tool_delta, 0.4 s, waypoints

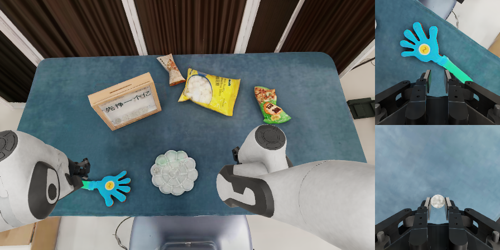R 176 839 186, 0 100 -1, 54 0 -84, 22. L -354 725 136, 0 100 1, -85 0 -53, 22. Camera 892, -2 92 39, 100 2 0

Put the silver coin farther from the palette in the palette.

R501500496500500500478 L500500500500500500499
